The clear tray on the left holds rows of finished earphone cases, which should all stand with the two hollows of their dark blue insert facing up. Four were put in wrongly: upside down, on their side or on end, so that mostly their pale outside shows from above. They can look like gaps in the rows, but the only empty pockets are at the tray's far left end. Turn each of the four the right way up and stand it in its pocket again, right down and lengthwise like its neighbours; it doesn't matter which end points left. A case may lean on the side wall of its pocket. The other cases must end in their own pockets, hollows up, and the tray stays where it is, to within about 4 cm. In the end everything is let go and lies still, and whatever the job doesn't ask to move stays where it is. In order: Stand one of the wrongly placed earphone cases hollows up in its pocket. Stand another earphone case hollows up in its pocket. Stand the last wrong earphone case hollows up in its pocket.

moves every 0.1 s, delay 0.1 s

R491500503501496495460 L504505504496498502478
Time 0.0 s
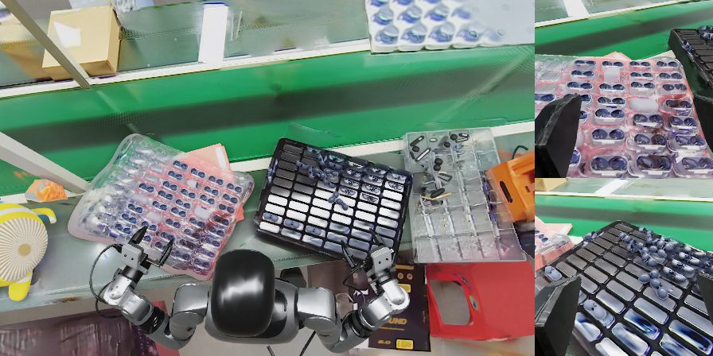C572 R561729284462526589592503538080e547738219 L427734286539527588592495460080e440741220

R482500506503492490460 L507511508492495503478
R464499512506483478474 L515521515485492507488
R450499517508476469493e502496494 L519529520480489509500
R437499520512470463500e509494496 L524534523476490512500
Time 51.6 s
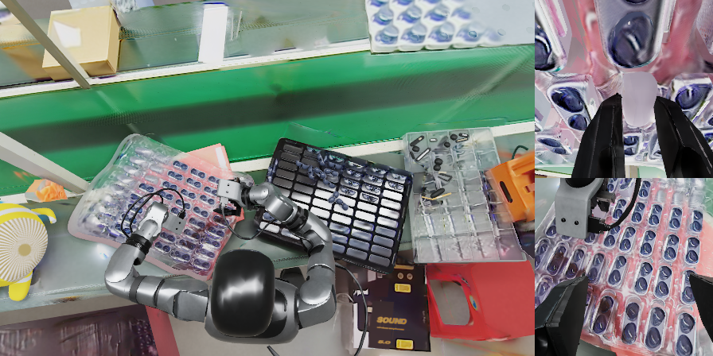C572 R463740312418557510513501599069e535723282 L409773304466593511462497407021e414710256

L499500500500501501490
hold
R504500495499500502500 L500491500
R509499490497500504500 L500481500
R517496481494500508500 L508466500500503498490
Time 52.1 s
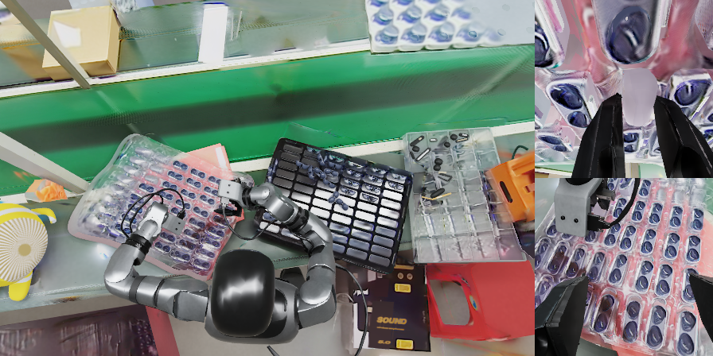C572 R464740312418556509513503599069e536725281 L409771303465593511461497408021e414708256

R521493476492500510500 L515455501501506495490
R519493477492499510500 L539457501501521488490
R513492481494498508500 L560465500501534481490
R506494489497498505500 L574471500502543477490
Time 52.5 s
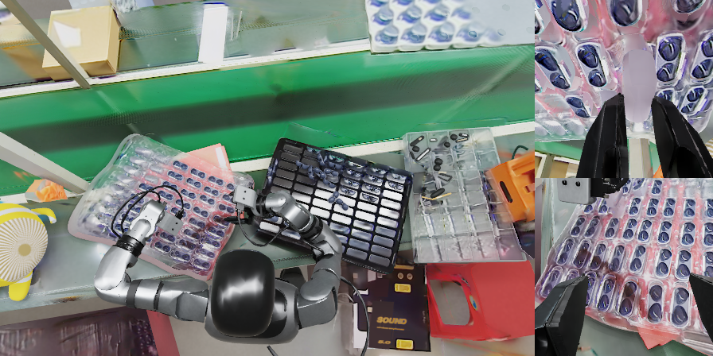C572 R472740305413549505514514598069e543729276 L414757303472594517448500414017e413699253

R502496494 L577473499502545476494
R500498497 L577473498502546476495
R500499498 L576473497502546477500
R499499498 L572474496501544478500
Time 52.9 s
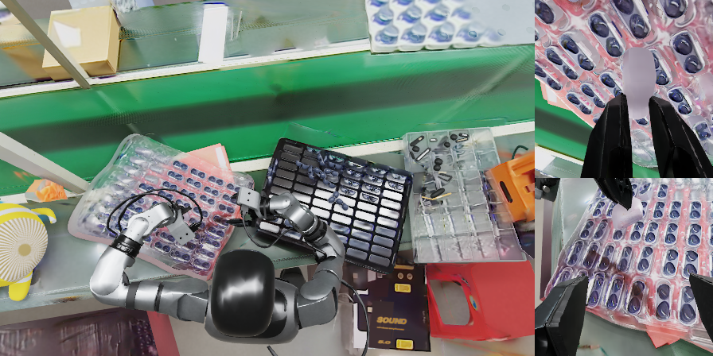C572 R473738303411546504512516598069e544730274 L440748304510596525414521454015e414696254

L565474495501542480506e510535534
L548479495501532485500e512527529
L533482497501523488500
L515487499501511494500
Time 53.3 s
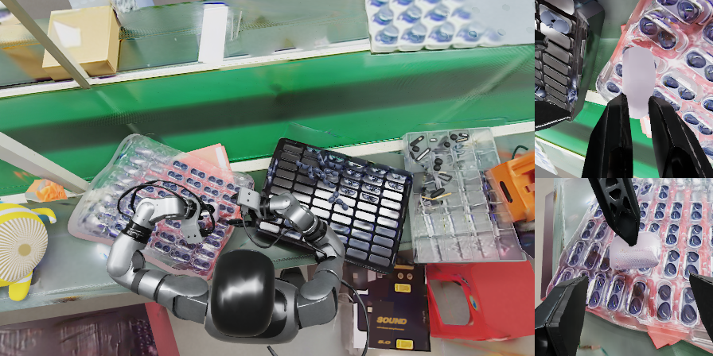C572 R473738303411546503512516598069e544730274 L462741304539591515409540497014e416706263

L509493498499505496500
L504497497
L504496499
L504496499
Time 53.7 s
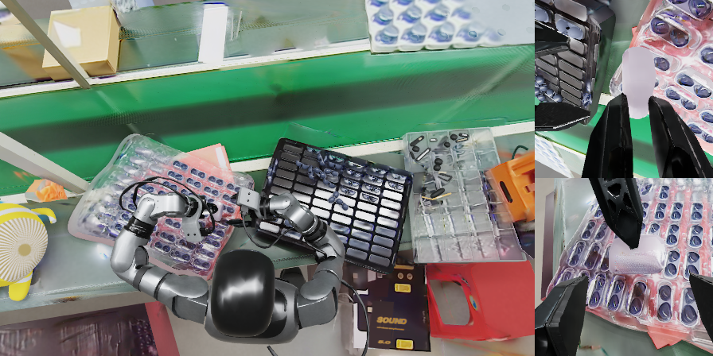C572 R473738303411546503512516598069e544730274 L463740304542590513409542502014e417707266

L504496499
L504496499
L502497500
L501498500
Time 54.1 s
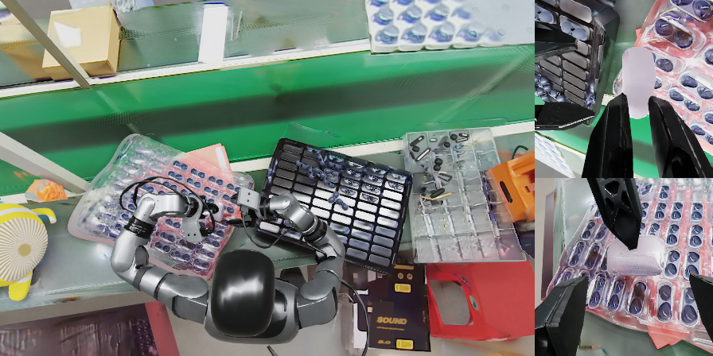C572 R473738303411546503512516598069e544730274 L464739303544589512410544503014e417707266

hold
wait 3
R494504500499501500500
R489507501497502500500
R482512502495502500500
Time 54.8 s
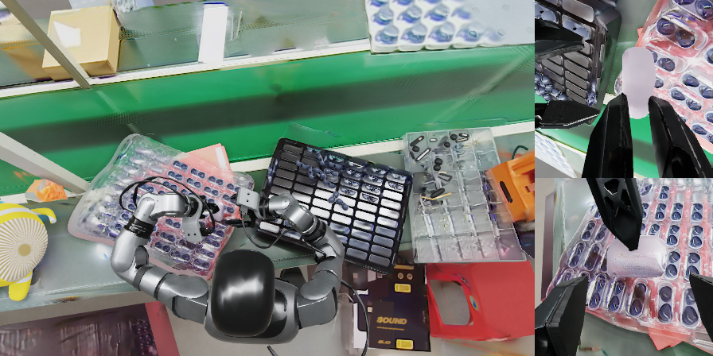C572 R472738303411545503512517598069e543730274 L464739303544589512410544503014e417707266

R480515505495503499500
R482513505497503498500
R486509505
R493505503501501499473
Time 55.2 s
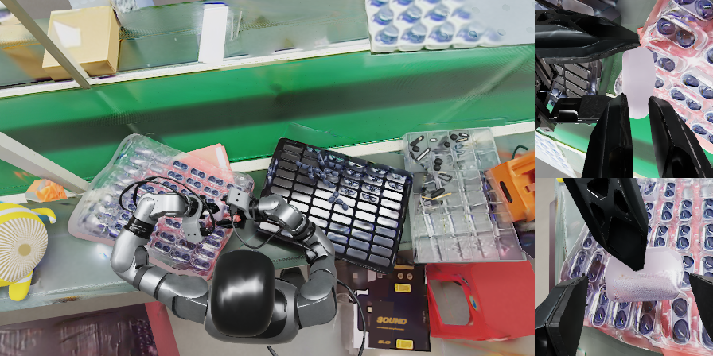C572 R465743303411545502514524596069e538732275 L464739303544589512410544503014e417707266

R497502502501500499473
R499500501501499500484
R498499500501499500490
R498499500501499500490 L500501501500500500527
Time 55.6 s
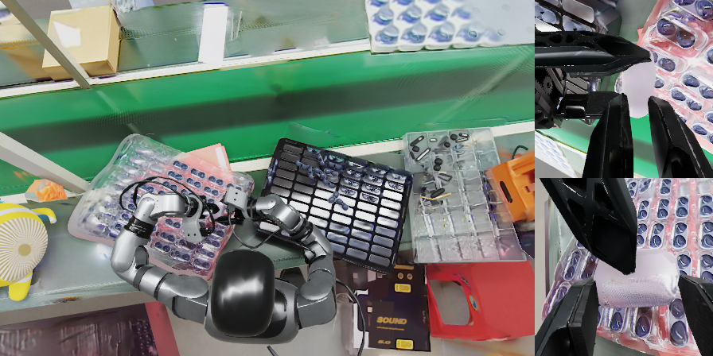C572 R464744304411546504516523596053e537732275 L464739303544589512410544503013e417707266

R499499500501499500490 L500500501500500500527
L496493500500500500517
L493486498
R500499500509496499490 L488475490
